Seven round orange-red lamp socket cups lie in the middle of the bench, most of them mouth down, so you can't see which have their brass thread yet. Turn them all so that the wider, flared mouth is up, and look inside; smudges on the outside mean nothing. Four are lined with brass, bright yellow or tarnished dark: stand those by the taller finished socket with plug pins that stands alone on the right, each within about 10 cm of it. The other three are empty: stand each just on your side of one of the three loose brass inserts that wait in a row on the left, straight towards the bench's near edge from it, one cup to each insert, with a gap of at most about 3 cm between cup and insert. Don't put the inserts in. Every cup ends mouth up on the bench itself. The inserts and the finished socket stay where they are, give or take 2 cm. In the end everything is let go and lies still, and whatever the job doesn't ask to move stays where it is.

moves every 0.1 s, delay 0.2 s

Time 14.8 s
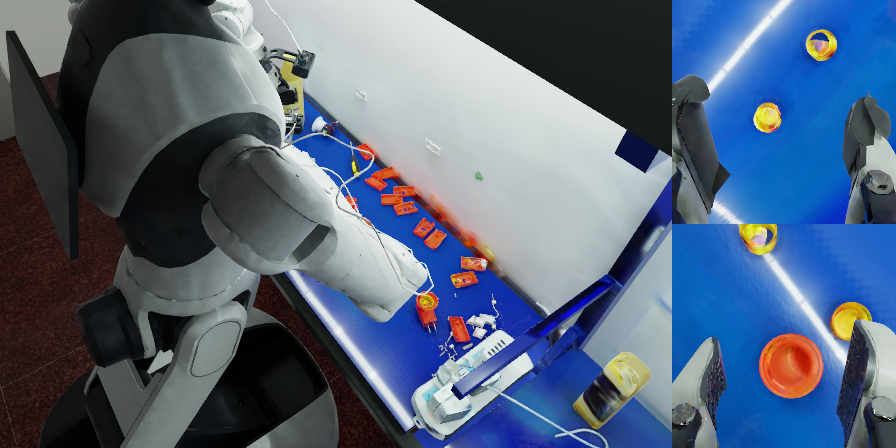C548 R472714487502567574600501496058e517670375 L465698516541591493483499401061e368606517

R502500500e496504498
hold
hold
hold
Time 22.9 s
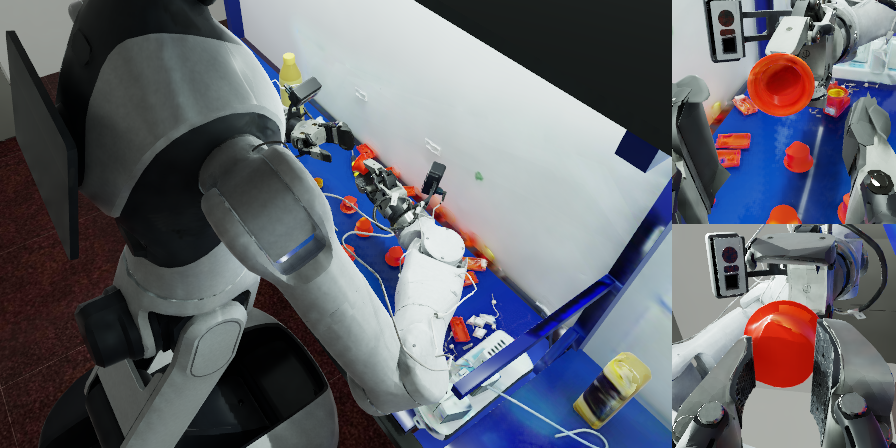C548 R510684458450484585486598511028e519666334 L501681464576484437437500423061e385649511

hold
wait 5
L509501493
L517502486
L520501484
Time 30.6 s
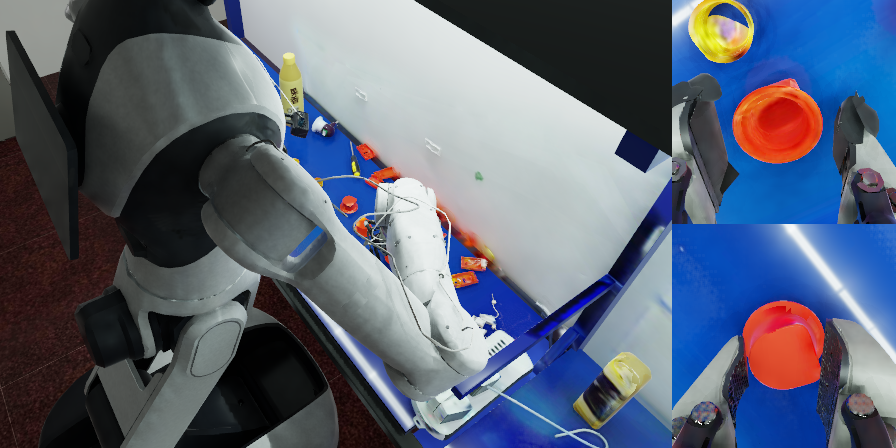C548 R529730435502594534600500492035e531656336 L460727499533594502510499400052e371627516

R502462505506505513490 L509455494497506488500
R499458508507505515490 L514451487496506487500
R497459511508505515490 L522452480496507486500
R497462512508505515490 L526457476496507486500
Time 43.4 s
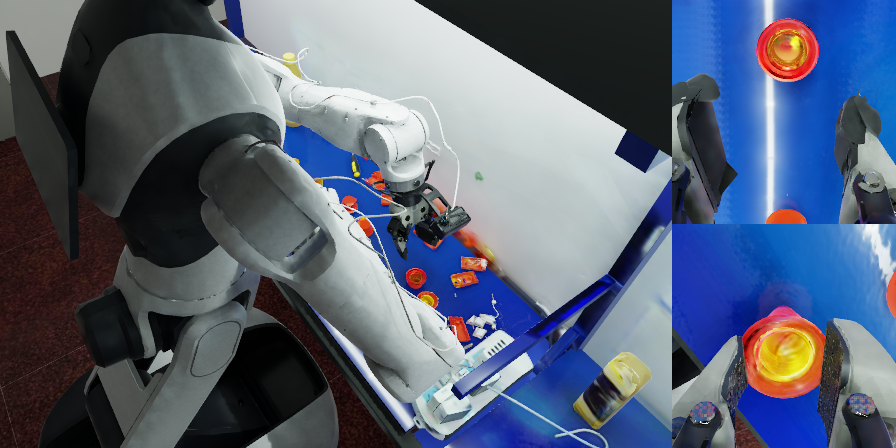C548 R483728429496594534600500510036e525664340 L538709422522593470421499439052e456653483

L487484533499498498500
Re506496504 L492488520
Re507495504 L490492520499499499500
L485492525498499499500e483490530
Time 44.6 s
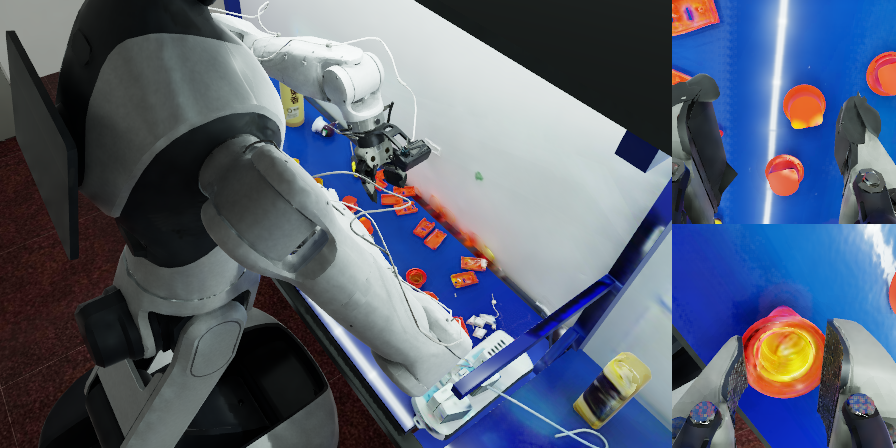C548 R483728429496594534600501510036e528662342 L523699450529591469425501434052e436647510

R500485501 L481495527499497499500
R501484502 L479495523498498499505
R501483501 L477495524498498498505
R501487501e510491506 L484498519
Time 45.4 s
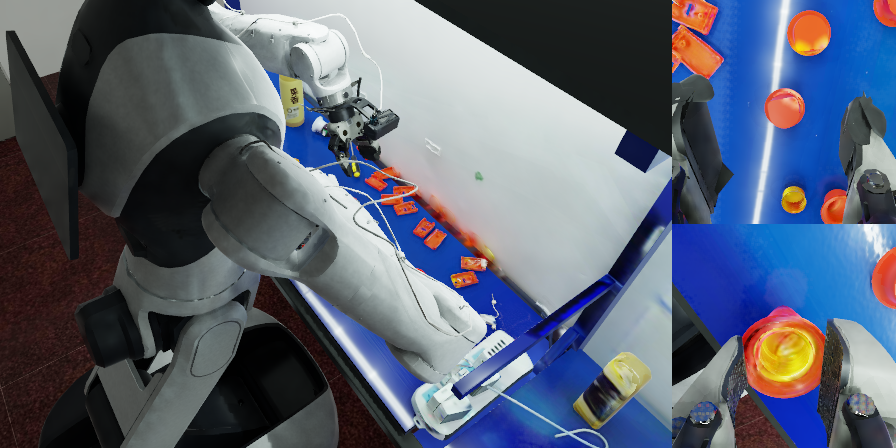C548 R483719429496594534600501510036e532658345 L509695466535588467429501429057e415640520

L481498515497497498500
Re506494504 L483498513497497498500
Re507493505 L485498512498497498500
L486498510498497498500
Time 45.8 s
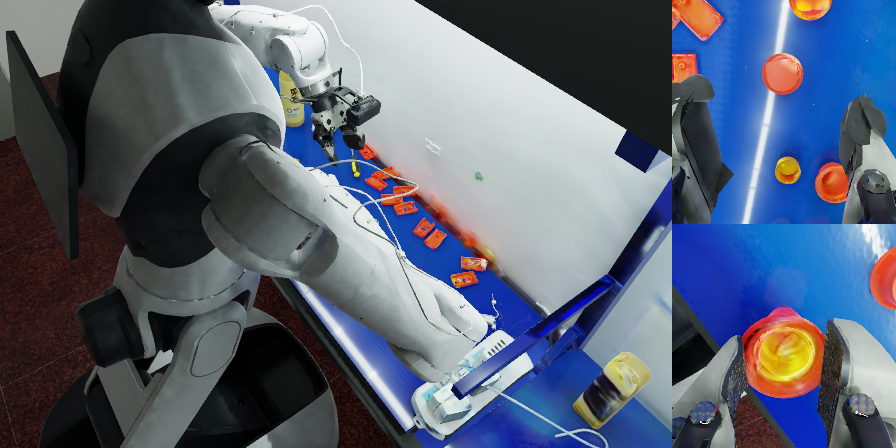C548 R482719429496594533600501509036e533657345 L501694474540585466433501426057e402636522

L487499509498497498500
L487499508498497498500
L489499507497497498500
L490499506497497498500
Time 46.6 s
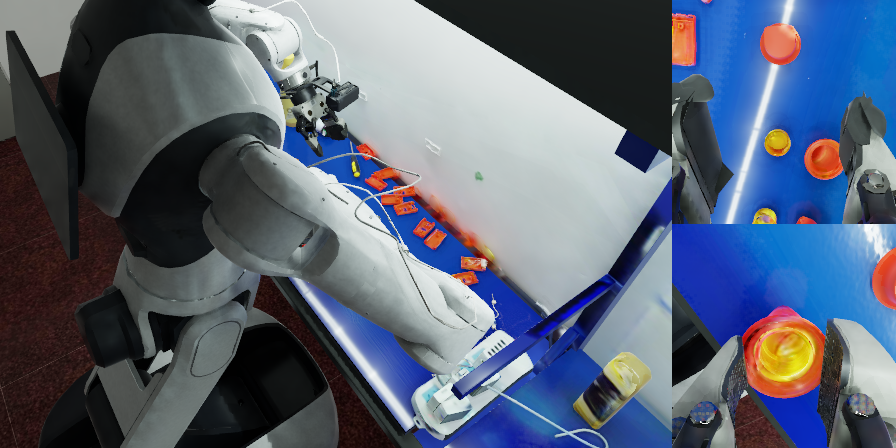C548 R483719429496594534600501510036e535655347 L494693479547581464439500421057e389630523

L494500503499498499500
L494499503498498498500
L494500503498497498500
L494500503498497499500
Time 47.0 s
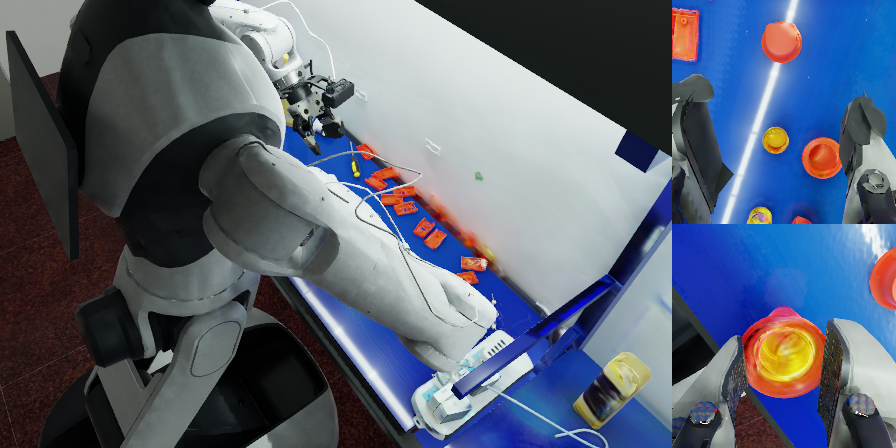C548 R483719429496594534600501510036e535655347 L492693480550579464441500419057e385628522

L496500501
L498500501
hold
hold
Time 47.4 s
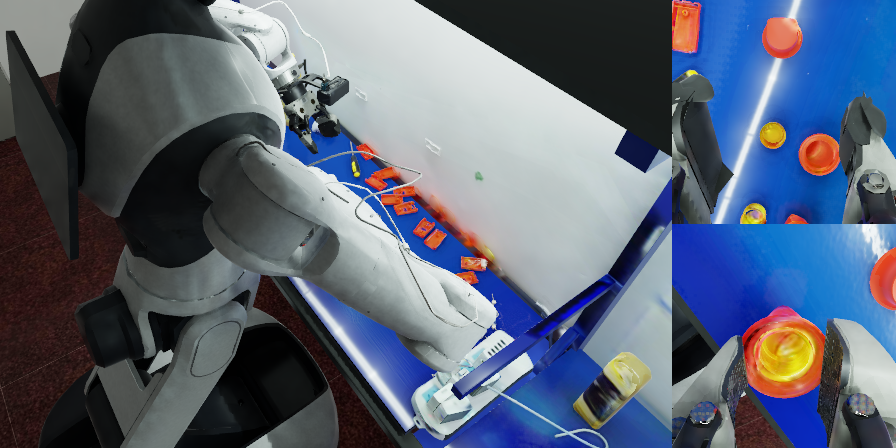C548 R483719429496594534600501510036e536654347 L491693481552578464444499417057e383626522

R512490498500503500490
R523480495500505500490
R534480493501506499490
R536485490501506499490
R537488488500506499490
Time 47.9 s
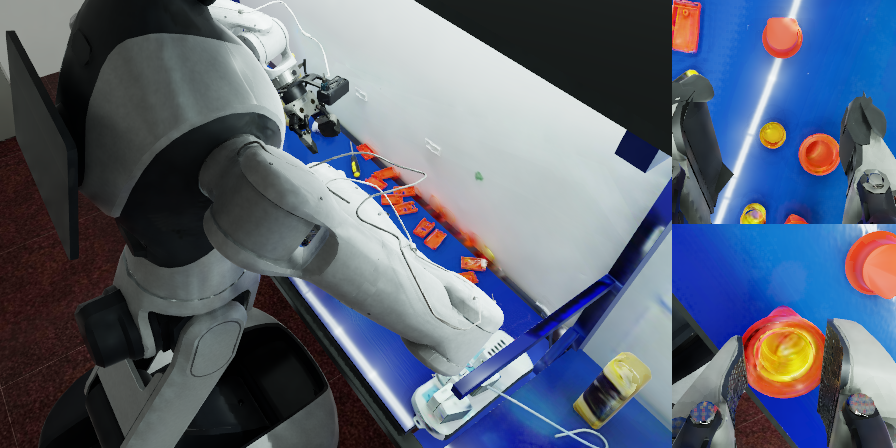C548 R488715428497594533600501506036e537651344 L491693481552578464444499417057e382625522

R525492493500504499490
R525494491501504499490
R529494485501504500490
R536493481500506499490
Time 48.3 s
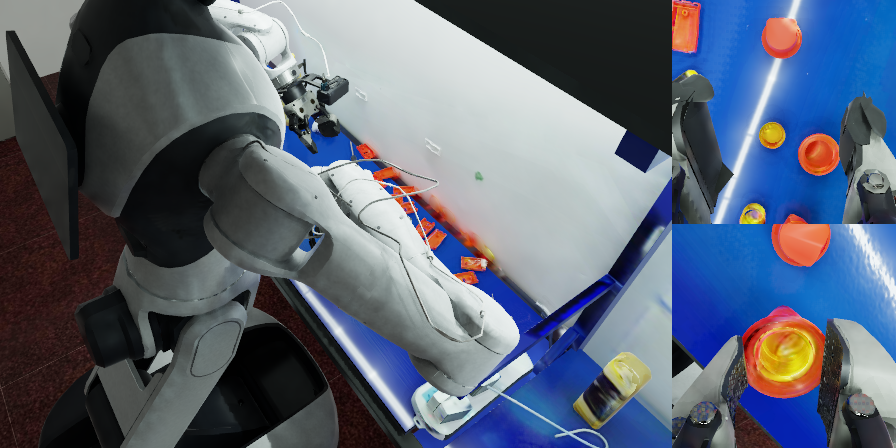C548 R500711424499594534600501499036e537644333 L490693481552577464444499417057e382625522

R525494488500504499490
R523496486500504499490
R526497481500504500490
R531497476500506499490
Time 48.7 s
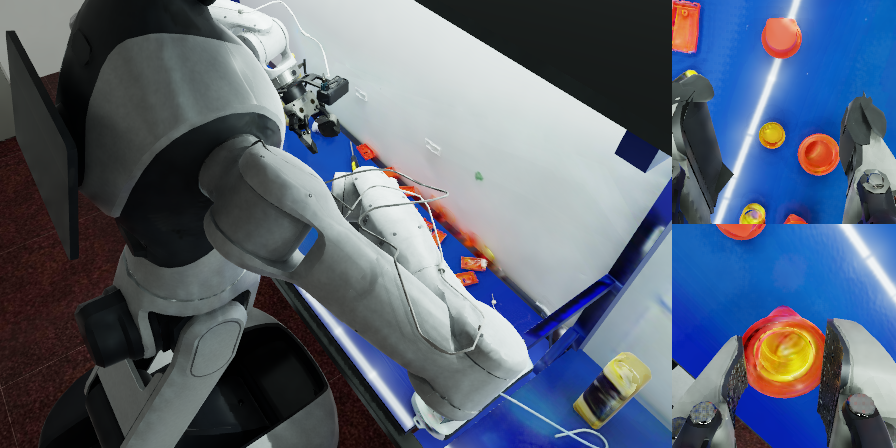C548 R510709419502594534600501493036e536638324 L490693481552577464444499417057e382625522

R523497483500504499490
R520499480500504500490
R522500475500505500490
R527502469499506499490
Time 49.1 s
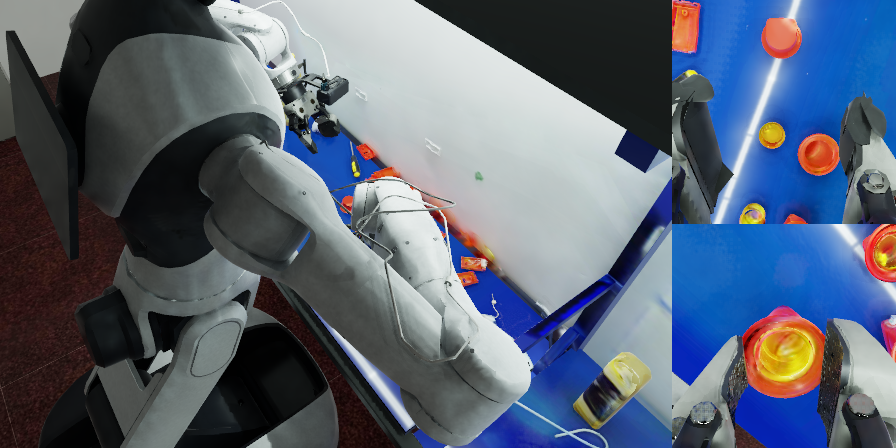C548 R520708412503594534599501488036e532630314 L490693481552577464444499417057e382625522

R518502479499504499490
R515505477499504500490
R514507472500504500490
R518510464499506500490
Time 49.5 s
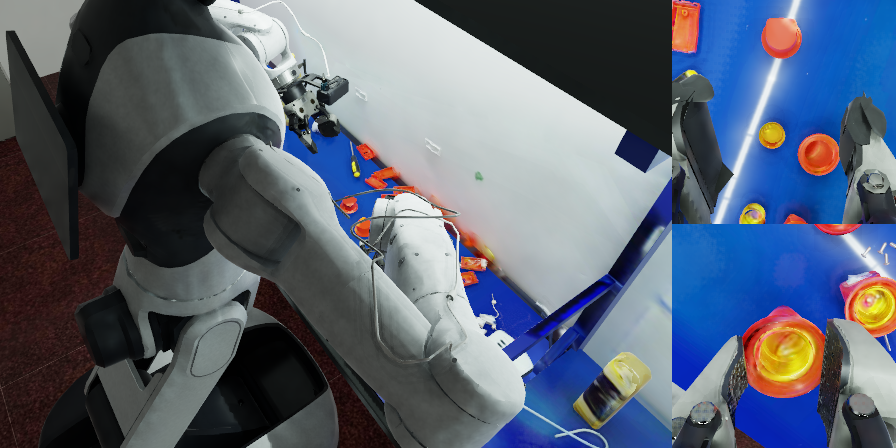C548 R528709403506594535598501482036e526622306 L490693481552577464444499417057e382625522

R511508475499504500490
R508514477499504500490
R506521475499504500490
R507525469498506501490
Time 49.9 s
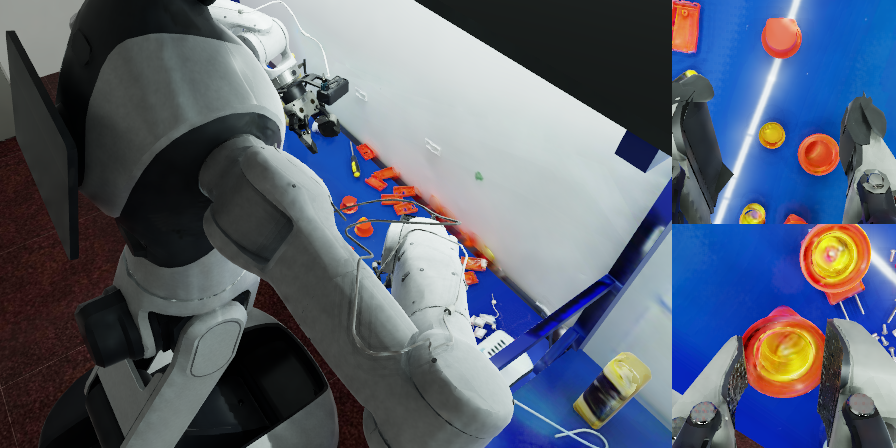C548 R534712393508593535597500476036e522616301 L490693481552577464444499417057e382625522

R503527477499506501490
R501531484499506500490
R498528491499503500490
R497522495
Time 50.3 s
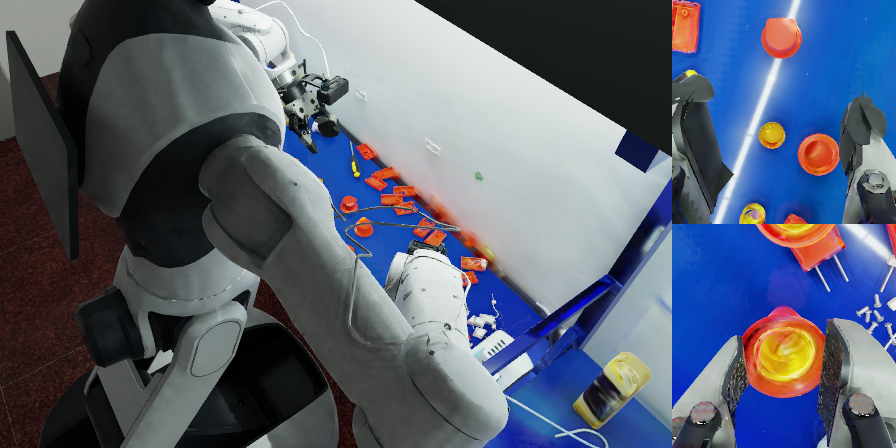C548 R537723385512594533594500467036e521616300 L490693481552577464444499417057e382625522

R498516498
R498513499
R498508499499500501521
R499504499499500501521
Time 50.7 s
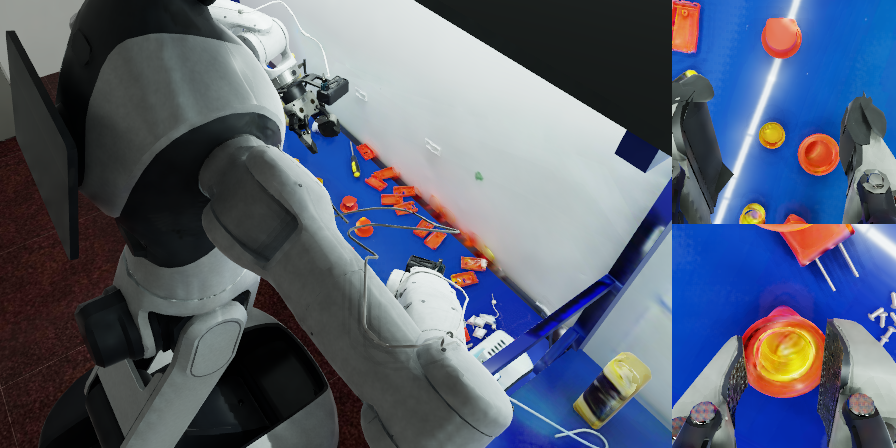C548 R537729384512594533594500466036e522619301 L490693481552577464444499417057e382625522

R499494499500500500519
R499486499500499500507
R501473499
R502464500
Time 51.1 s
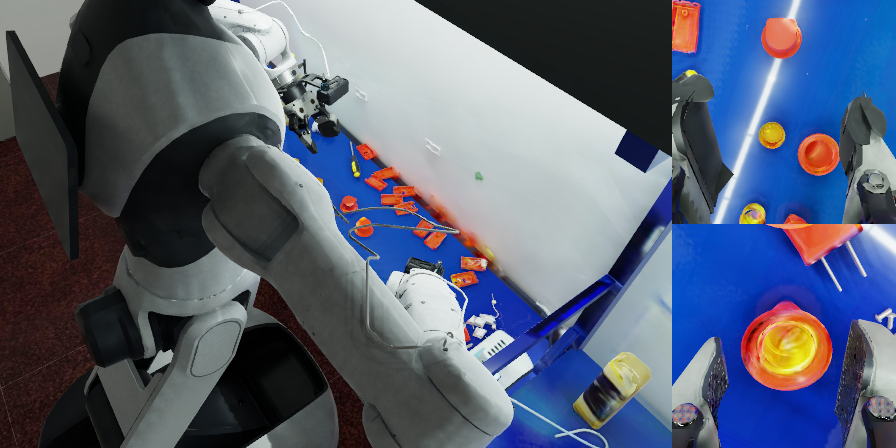C548 R536728383511594532594501467058e522618301 L490693481552577464444499417057e382625522

R502463501
R502465501
R502479500
R502492500
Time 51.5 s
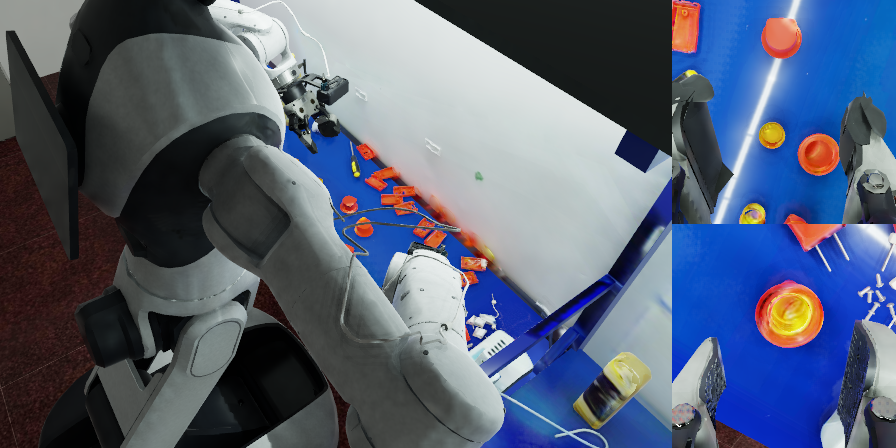C548 R536717383510594532594501467059e518613298 L490693481552577464444499417057e382625522

hold
hold
R493498512
R485498525500499500500
R486497524
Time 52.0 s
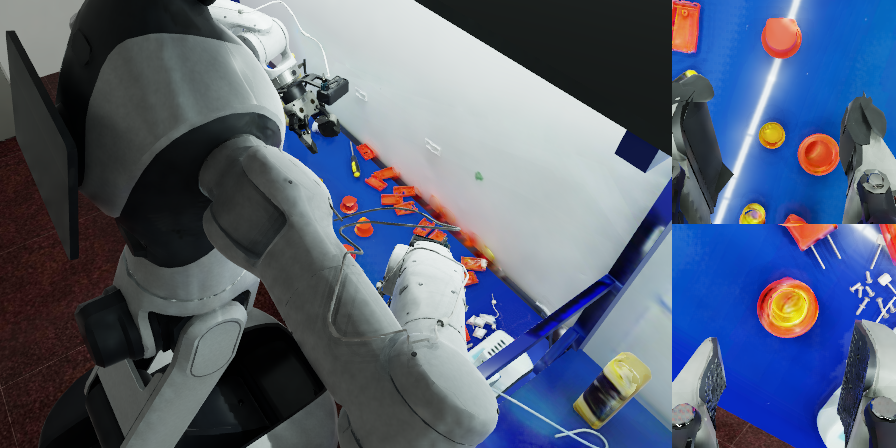C548 R536713384511594531594500466059e518612298 L490693481552577464444499417057e382625522

R486498524501497500500
R484498528
R479497535501497500500
R486497523
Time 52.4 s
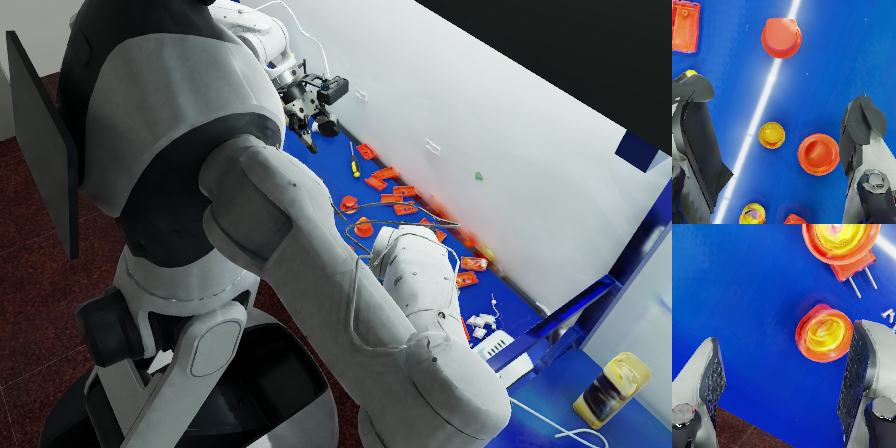C548 R530713392511594532595500467059e522617301 L490693481552577464444499417057e382625522

R487498523501497500500
R485499527
R483498530500497500500
R482499530500496500500
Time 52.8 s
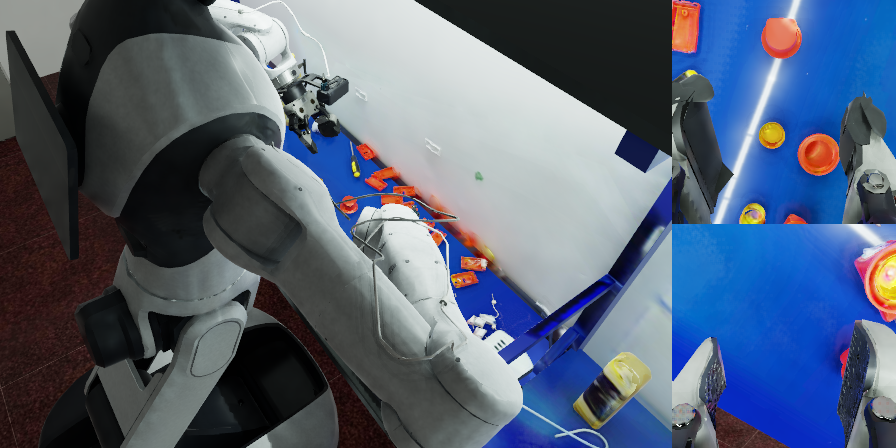C548 R524713402510594532595500470059e528626308 L490693481552577464444499417057e382625522

R481500531501497500500
R486500522
R487501520500497500500e504521520
R487502522499497500500e504525525
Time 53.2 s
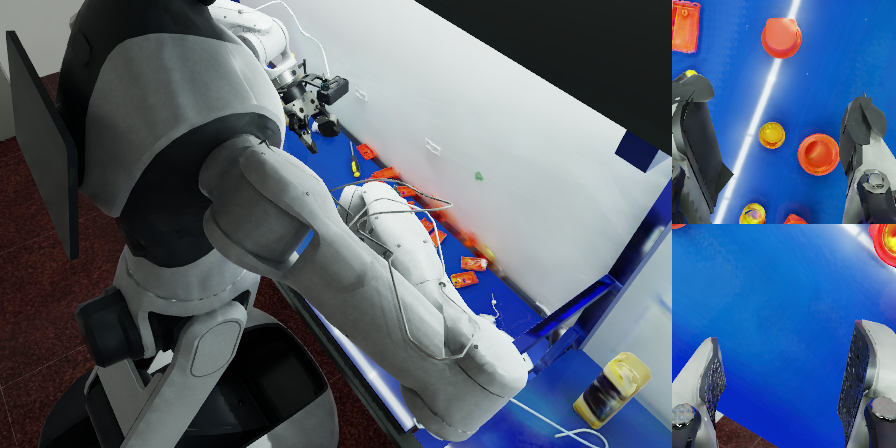C548 R517712414509594533596501473059e534636319 L490693481552577464444499417057e382625522

R483502526500497501500
R485502524501497500500
R487503520500497500500
R488503518500497500500
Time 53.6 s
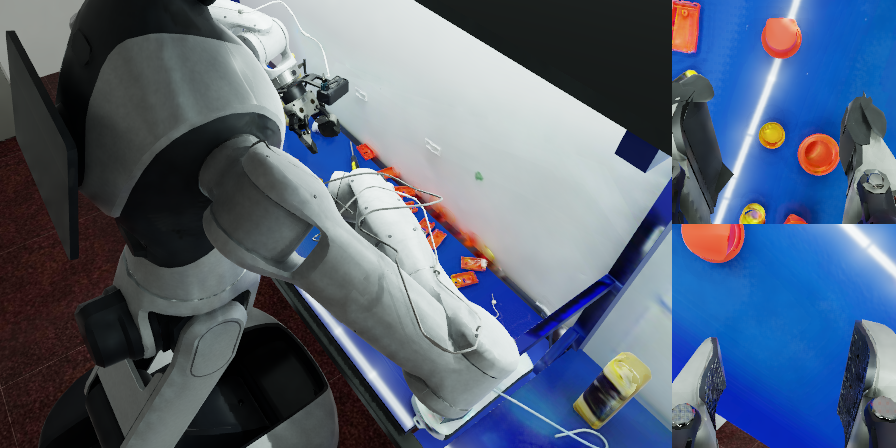C548 R510713424507594534597500477059e536644329 L490693481552577464444499417057e382625522

R490503516500497500500
R491504514500497500500
R493504513500497500500
R493504511500497500500
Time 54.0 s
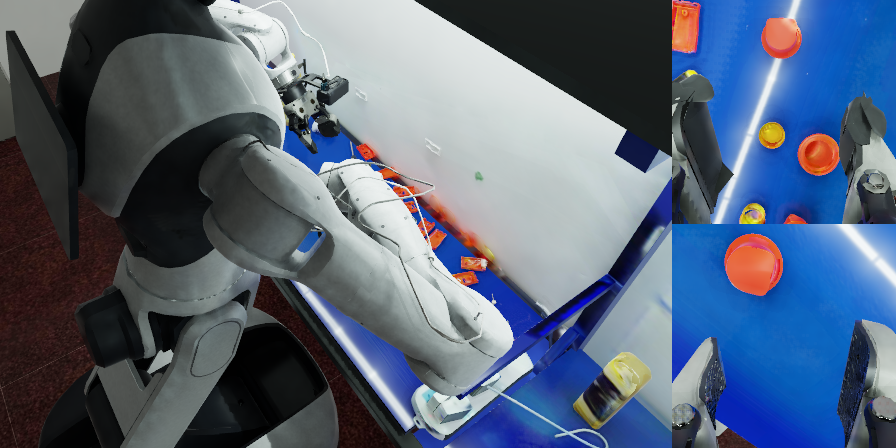C548 R506714429506594534598501481059e537648337 L490693481552577464444499417057e382625522

R494504510500496500500
R495505508500496500500
R498503505
R498504504
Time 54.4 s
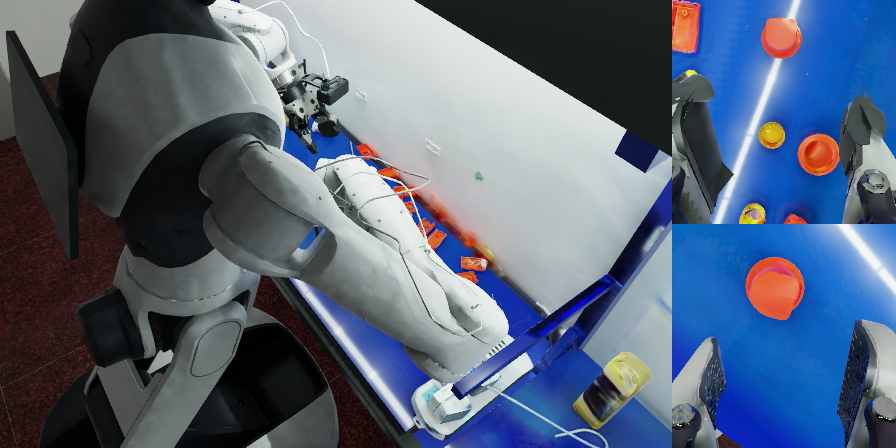C548 R504715433504594534599501486059e537651342 L490693481552577464444499417057e382625522

R497504505500498499500
R497504503
R498504502500497500500
R499505503500497500500
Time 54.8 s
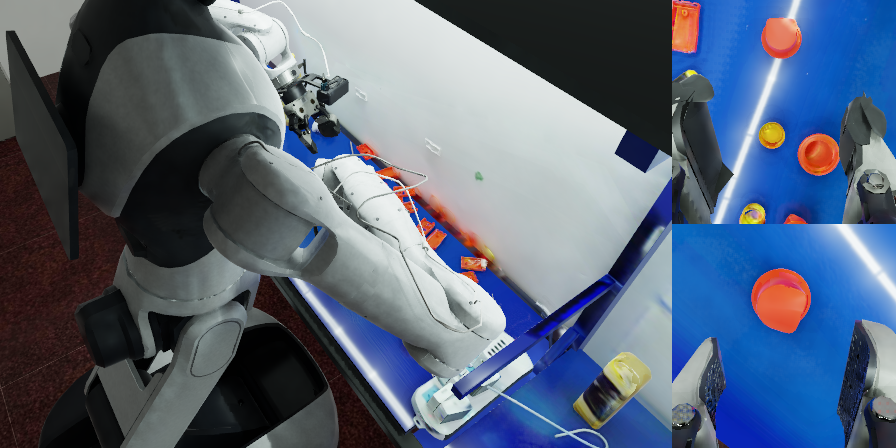C548 R503717435504594534599500488059e537652344 L490693481552577464444499417057e382625522

R498506502499498500500
R498506501499498500500
R499504500
R500502500
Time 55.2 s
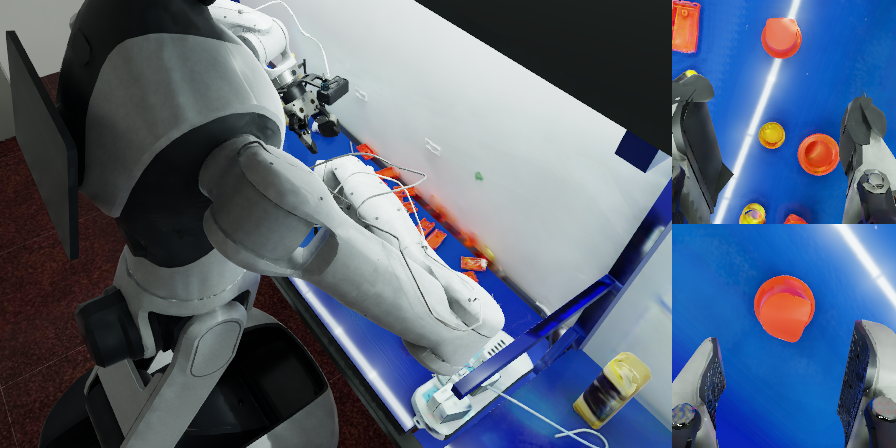C548 R502718436503594534600500491059e537652345 L490693481552577464444499417057e382625522

hold
hold
R498513501 L502494494498501497500
R498524502 L503488488495501493500
R498528500 L503487487494501491500
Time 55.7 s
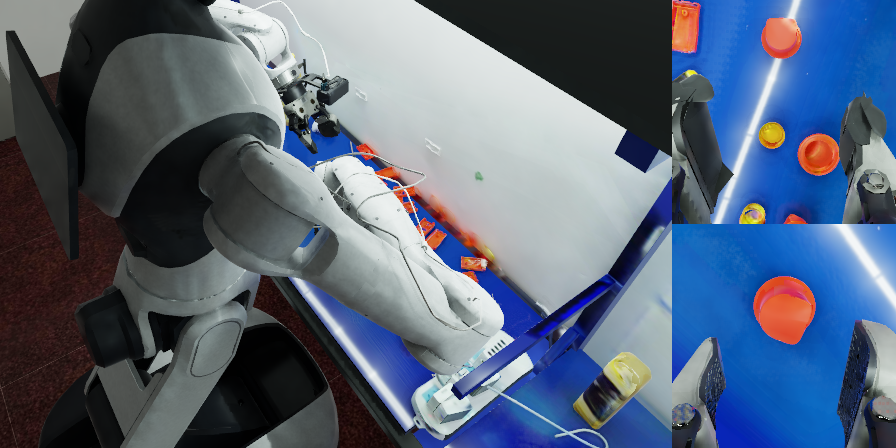C548 R502720437503594535600500492059e536653345 L491692480553576463443499418057e382625522

R499525500 L503490488493501491500
R499518499500499501494 L503491489492501491500
R499514499500499501494 L503492489492501491500
R500507499500500500460 L503495491493501491500
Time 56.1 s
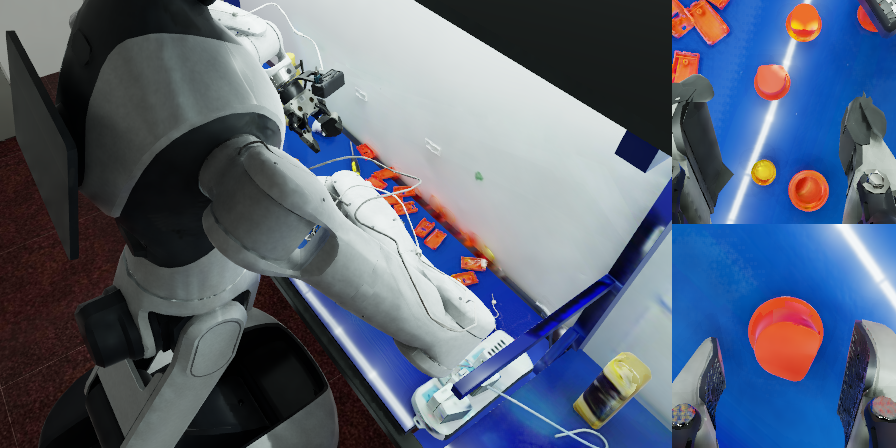C548 R502730437502594534600500493057e534656346 L493686475563563455442499419057e379624521

R500503498499501500460 L503496491493501491500
R499493500500500500472 L503497492492500492500
R499486500500500500487 L503497492492500492500
R503474501503502505487 L504498492492501491500
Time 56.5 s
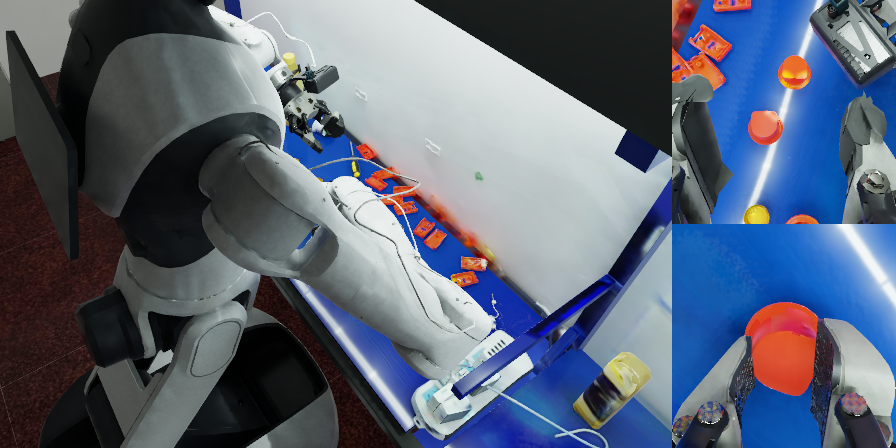C548 R502732437502594534600501493028e534656345 L495683472569551449441499419057e378624520

R505467502505504511487 L504499492492501491500
R512463506506505513490 L503501493492501492500
R514463508507505514490 L503501494493501492500
R513472506506504510490e497495483 L503501496495500494500
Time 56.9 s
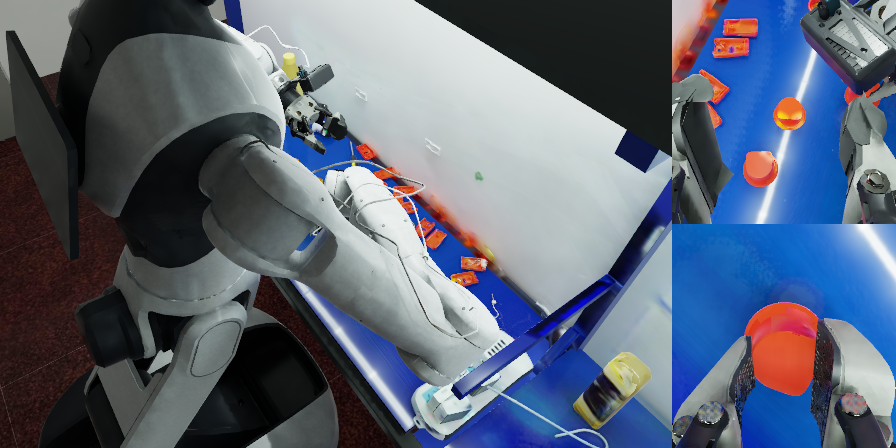C548 R501722437492592537599512491028e535653341 L497681469575535443440499420057e378627519

R514474506506505511490e496497484 L503501496495500494500
R512472507506505516490 L504500495493501492500
R519471511508506517490 L504502495492501491500
R518474511508506517490 L504502495492501491500
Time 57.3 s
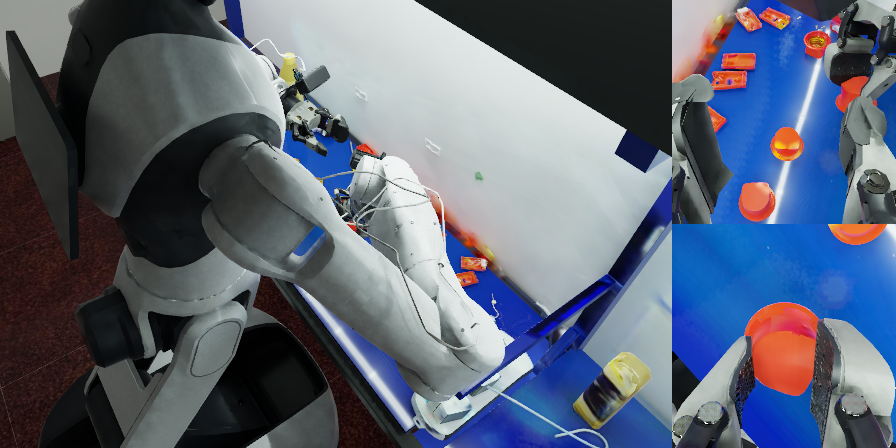C548 R504709440477586546594532487028e534650334 L498680467577521440439499421057e380632518

R516478510507507517490 L503502495492501491500
R515480510507506517490 L503502496492501491500
R513483510507506517490 L503503497492501491500
R512485510507506517490 L503503497492501491500
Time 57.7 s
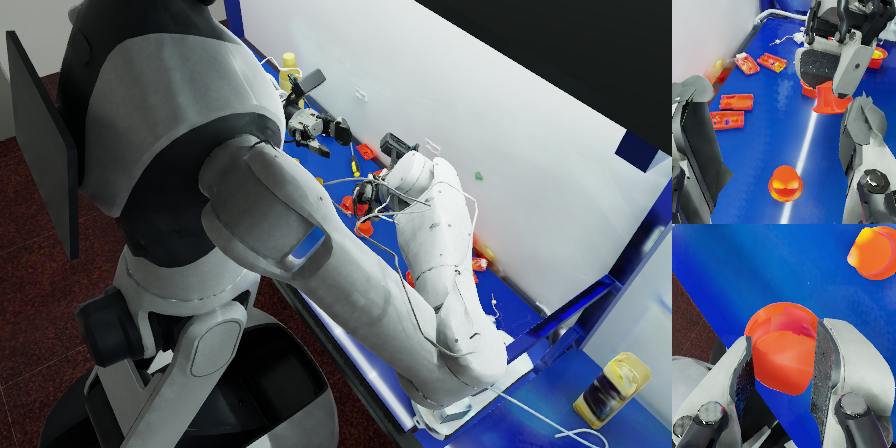C548 R509699445460572556581557486028e534649330 L499680465578503437437500422057e382639516

R509486510507506518490 L503503497493500492500e507522489
R507487511507506518490 L503503497494500493500e507520489
R504489510507506518490 L503502499496500496500
R503491510508506518490e489515502 L502502500
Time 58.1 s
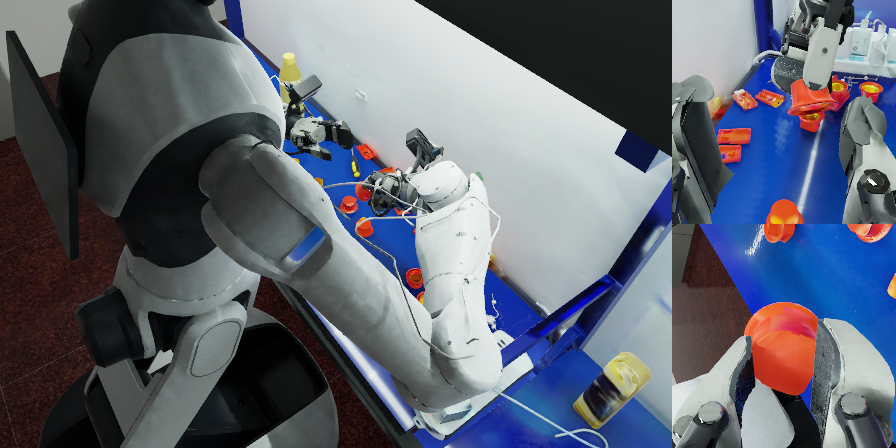C548 R512692450448554566563577487028e532651330 L500680464576487437436500423057e386646513

R501492509508505518490e488517503
R500493508507505518490
R499494508507505518490
R498495507507505518490
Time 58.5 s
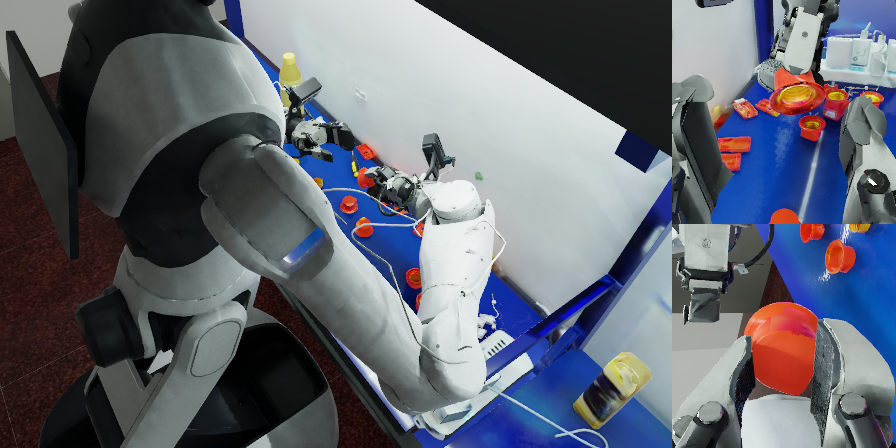C548 R513688454442532575540591493028e528656331 L501680464576484437436500423057e387648512

R497497506507505518490
R497498506507506518490
R499499504504504511490
R498499503504503511490
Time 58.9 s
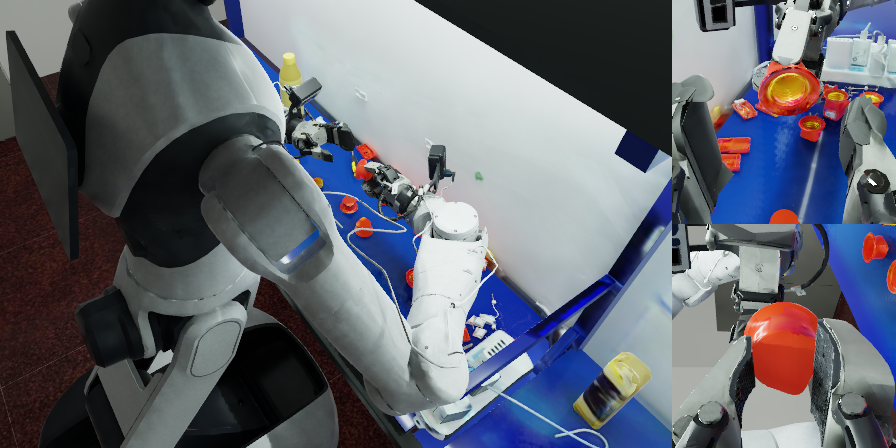C548 R511685456442509581515599500028e524661332 L501680464576484437436500423057e387649512

R499496504507504515490
R496500503507504517490
R497500502506504515490
R498500501503502508490
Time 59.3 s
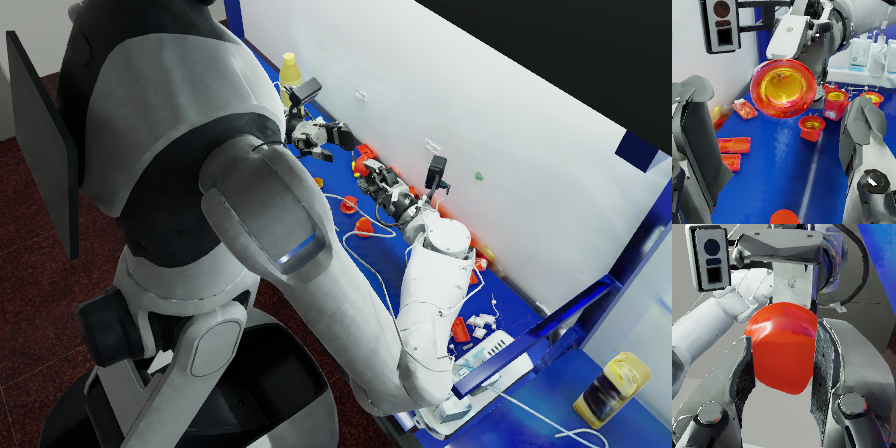C548 R511684458447489584493599509028e520666333 L501680464576483437436500423057e387649512

hold
R501498500
R501498500
R501498500
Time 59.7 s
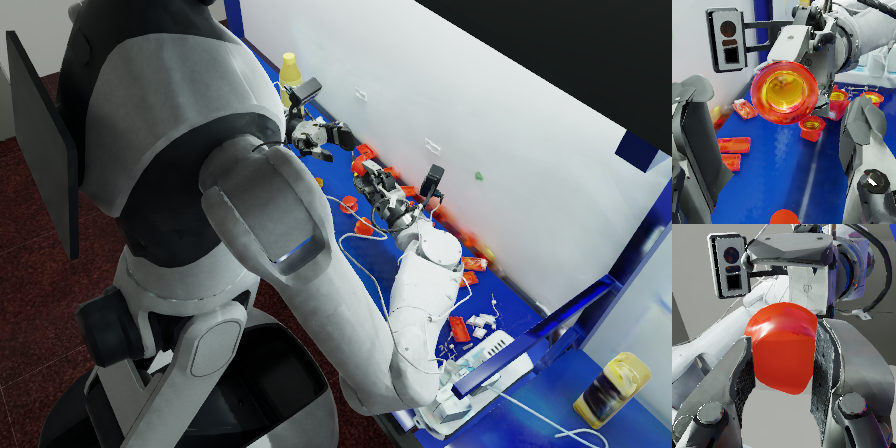C548 R510684458450483585486598511028e517668334 L501680464576483437436500423057e387649512

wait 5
L508502492
L517503485
L519503483
L517504486
L512504490
L509503492
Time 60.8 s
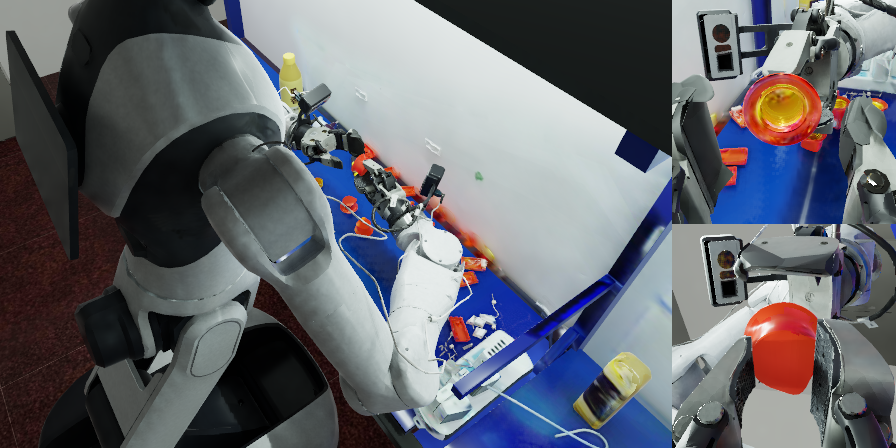C548 R510684458450483585486598512028e517668334 L507681459576483437436500423057e391653510

L505502496500500501465
L502501498500500501465
L500501500500500500476
L500501500501500500487
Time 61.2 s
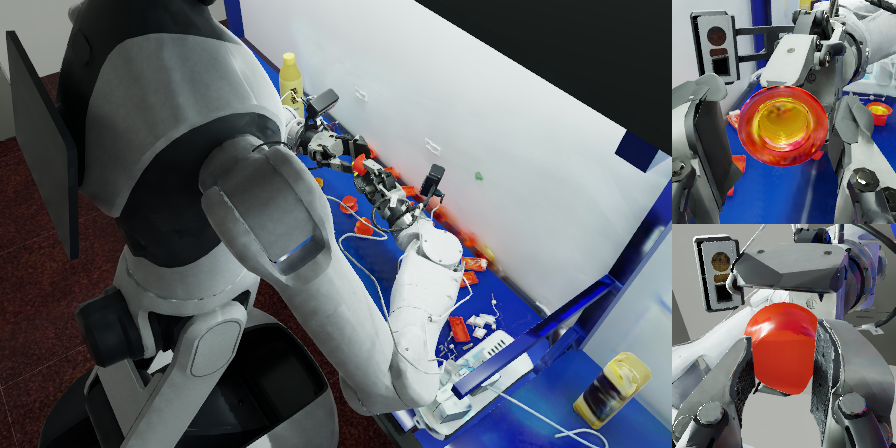C548 R510684458450483585486598512028e517668334 L510682456576483437436500423041e394655509

L500501500501499500487
L500501500500499500487
R500501499500500500517
R500501499500500500517
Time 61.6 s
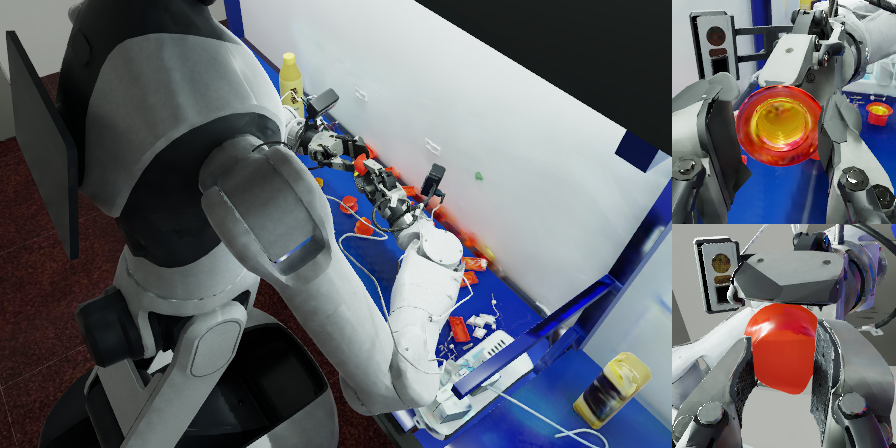C548 R510684459450483585486598512028e517668334 L510682456576483437436500423036e394655509

R505502495500500500519 L496501503
R510503491499500500509 L493500505
R521506485497501495505 L493503494505500506490
R527506480495502489500 L495506481509500510490
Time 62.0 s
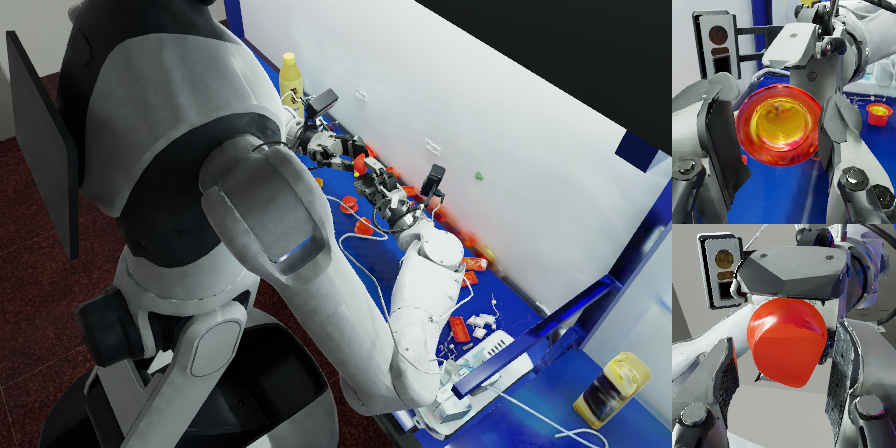C548 R511684457449483584486598512047e517667334 L509682457576483437436500423036e393655509

R531505478494502486500 L499506470509501511490
R530502479495501486500 L502509466509501512490
R526501483496501487500 L503507468508501509490
R524500484496501487500 L505505468507501508490
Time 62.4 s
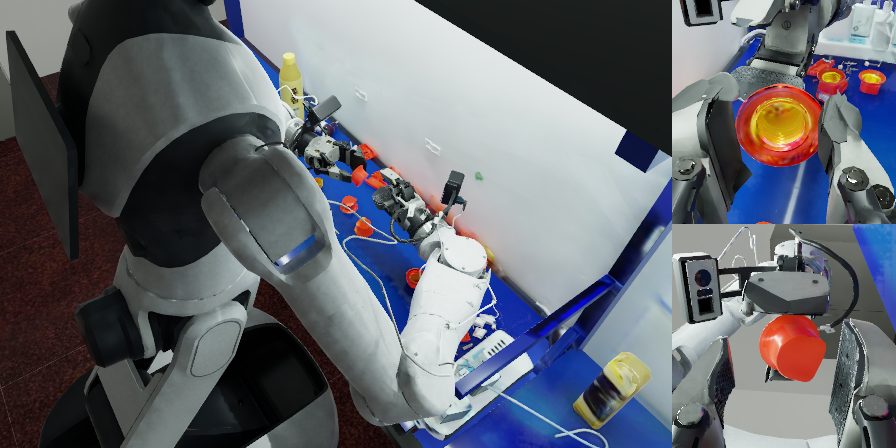C548 R522686449448497586503600505049e521661328 L509686448577505437437500423036e391653510

R524499484495501487500 L507509466509500510490
R523499486495502488500 L506506468508500509490
R521499487495502488500e502489490 L506506467507501509490
R520500487495501487500e502490491 L507509467508501511490e520518486
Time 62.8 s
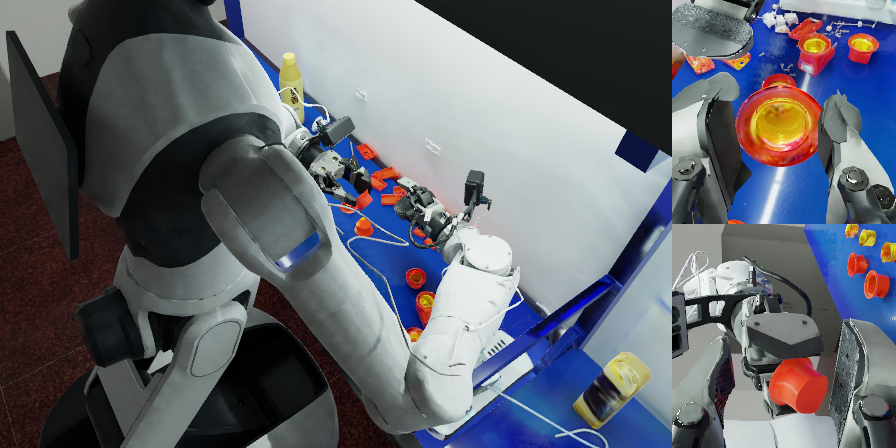C548 R531686443450511586520598499049e524655323 L512690435575523439437500423036e396656508

R518499488496501488500 L507507468507501509490e520517484
R516500489495501488505 L508507469507500509490
R517499490495501487505 L507512467509500511490
R516498491496501488500 L507508468508501509490
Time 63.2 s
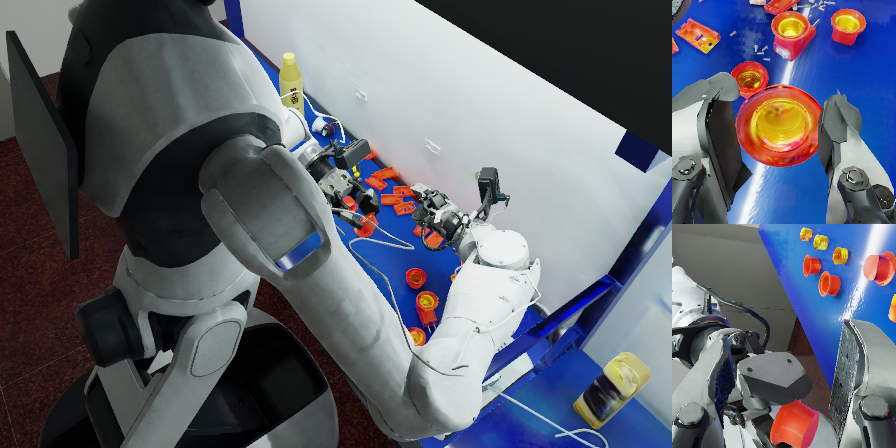C548 R537686439453523585534594494050e525651320 L515695425571539442437499423036e403662504

R515498491496501488500 L507509469508501509490
R515499491495501487500 L508514469509500510490
R514498493495501488500 L507512470508501509490
R512498493496501488500 L507514471509501510490
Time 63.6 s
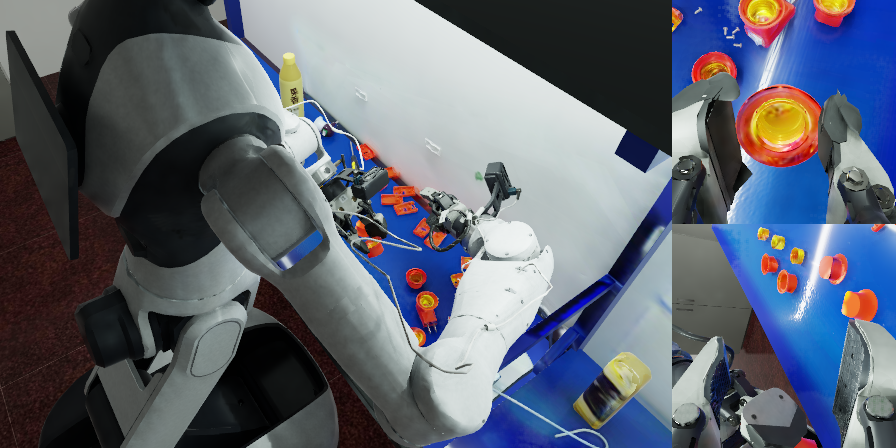C548 R543687435460538583552584487054e527646317 L518700411563558448437499422036e418667495

R512498493496501486500 L509518471510500511490
R511498494495501488500 L508515472508500509490
R510498495495501488505 L507519475508500509490
R511498494496501486505 L507523475510500511490
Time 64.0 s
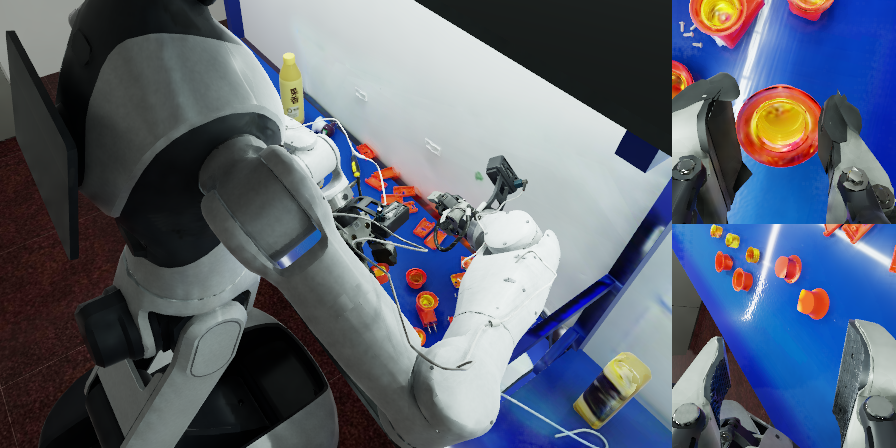C548 R547687432468549581565573481054e527641314 L521707400553573456437499423036e432669483

R509498494496501488500 L506521477509500510490
R509498494495501486500 L505523481510500511490
R510498495494501483500 L504530485513500515490
R510497495494501482500 L503527489512500514490
